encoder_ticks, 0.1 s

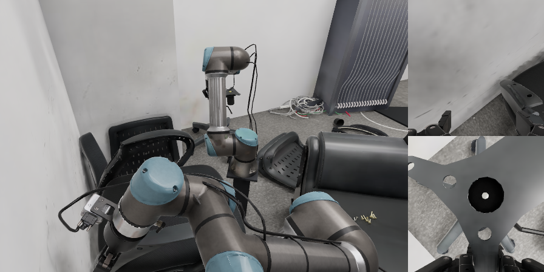R joints 16 -60 89 -114 -95 204, 279 -1042 404, -11 5 -99, -98 14 11, 31. L joints -60 -34 -114 -96 77 -152, 256 387 746, 48 1 -88, -1 -100 -2, 88. Camera -29 683 1322, 17 -80 -57, -98 -21 0
2229,1360,3056,753,969,4370,31,1370,1664,746,956,2923,323,88

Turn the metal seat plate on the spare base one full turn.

2242,1375,3033,761,970,4513,0,1370,1664,746,956,2923,323,88
